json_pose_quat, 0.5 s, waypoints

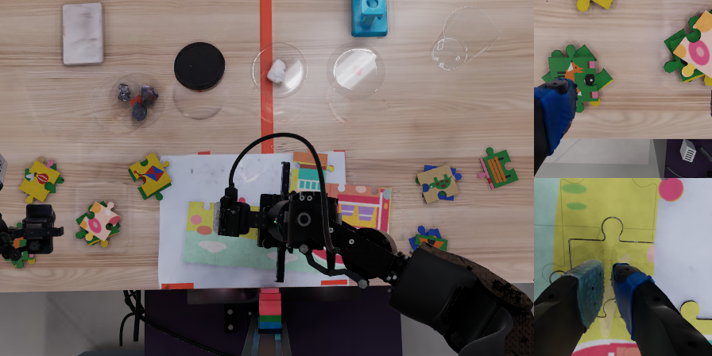R 186 6 22, 3 29 -96, 100 -8 1, 4. L 197 333 121, 25 -1 -97, -2 -100 0, 65. Camera 160 3 848, 11 0 -99, -2 -100 0
{"right": {"position": [0.186, 0.006, 0.022], "rotation": [0.094, -0.725, -0.673, -0.110], "gripper": 0.004}, "left": {"position": [0.197, 0.333, 0.121], "rotation": [0.003, 0.992, -0.009, 0.127], "gripper": 0.065}}

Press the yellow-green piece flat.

{"right": {"position": [0.181, -0.008, 0.010], "rotation": [0.076, -0.729, -0.675, -0.087], "gripper": 0.003}, "left": {"position": [0.196, 0.333, 0.121], "rotation": [0.002, 0.991, -0.008, 0.131], "gripper": 0.066}}
